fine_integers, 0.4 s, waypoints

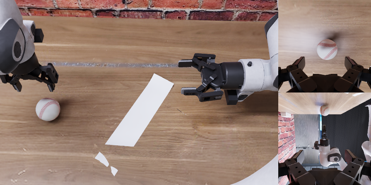R 390 -140 199, 1 100 -3, -100 1 0, 85. L 394 272 147, 1 1 -100, 0 -100 -1, 85. Camera -72 -20 799, 57 0 -82, -1 -100 0
39023,-13999,19919,-12307,12369,11888,8495,39353,27209,14691,-31305,5,-163,8475

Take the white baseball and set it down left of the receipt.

39027,-13983,19918,-12345,12333,11924,8500,39006,26844,14439,-31461,91,-59,8465
